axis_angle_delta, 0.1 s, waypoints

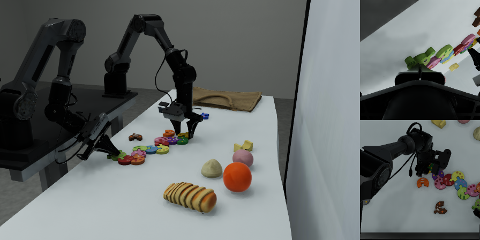R 186 -120 23, 76 22 -61, 21 80 56, 0. L 356 94 22, 0 1 -100, 95 -33 -1, 50. Camera 627 -930 459, -25 91 -34, 96 27 0

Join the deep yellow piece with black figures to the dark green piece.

right position: -0.2 -0.1 -0.4; rotation: -0.22 0.85 -0.49 1.8
left position: 0.0 0.0 -0.2; rotation: 0.20 -0.79 0.57 0.4; gripper: 5.6
